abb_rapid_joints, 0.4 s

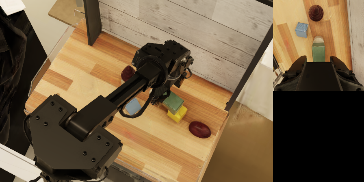R joints -9 13 20 2 58 -87, 313 -45 85, -1 1 -100, 97 -23 -1, 46. Camera 6 -139 864, 33 17 -93, 47 -88 0
MoveAbsJ [-8.9,13.4,19.5,1.7,57.9,-86.8], vmax, fine, tool0;
g_MoveTo 46.4;

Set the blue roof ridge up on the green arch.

MoveAbsJ [1.1,7.7,26.9,1.9,56.9,-69.1], vmax, fine, tool0;
g_MoveTo 47.9;
